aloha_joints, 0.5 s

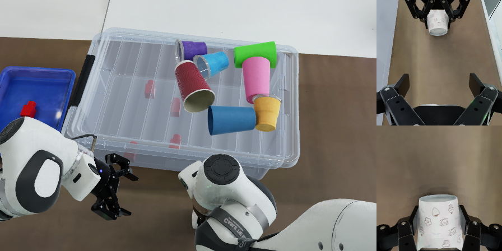R joints 43 0 8 -142 2 146 -37, 300 -22 31, 1 7 -100, 100 -6 1, 62. L joints -44 -35 15 -161 -36 136 92, 308 155 144, -4 -57 -82, -100 7 0, 88. Camera -2 0 1033, 51 3 -86, 7 -100 0
[-0.760, -0.610, 0.262, -2.814, -0.633, 2.378, 1.605, 1.00, 0.744, 0.000, 0.136, -2.474, 0.041, 2.547, -0.639, 0.70]

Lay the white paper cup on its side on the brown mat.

[-0.766, -0.598, 0.264, -2.809, -0.636, 2.383, 1.607, 1.00, 0.764, -0.020, 0.112, -2.502, 0.067, 2.558, -0.661, 0.24]
